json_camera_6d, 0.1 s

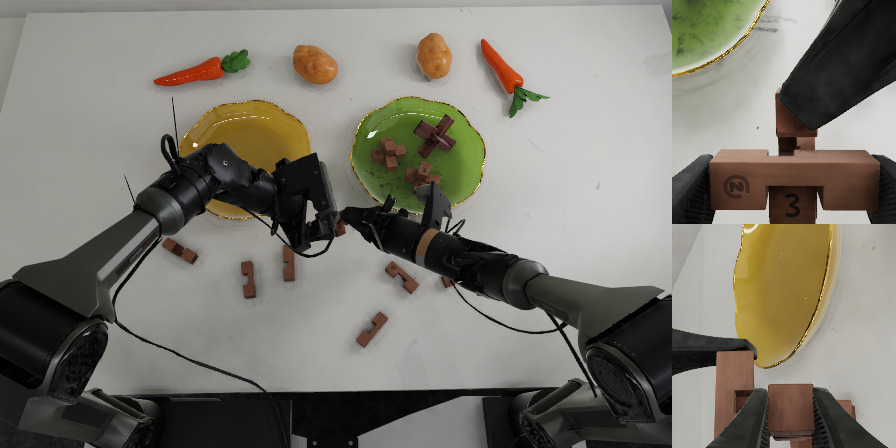R 28 -10 781, -75 -31 58, 49 33 81, 17. L -19 -14 772, 61 22 76, 21 88 -43, 61. Camera 850, 0 -37 -93
{"right": {"position": [0.028, -0.010, 0.781], "rotation": [0.447, -0.889, 0.098, 0.490, 0.335, 0.805], "gripper": 0.017}, "left": {"position": [-0.019, -0.014, 0.772], "rotation": [0.760, -0.426, -0.491, 0.214, 0.878, -0.429], "gripper": 0.061}}

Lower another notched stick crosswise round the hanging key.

{"right": {"position": [0.027, -0.010, 0.780], "rotation": [0.441, -0.893, 0.095, 0.488, 0.327, 0.809], "gripper": 0.003}, "left": {"position": [-0.017, -0.008, 0.781], "rotation": [0.782, -0.444, -0.438, 0.208, 0.848, -0.488], "gripper": 0.049}}
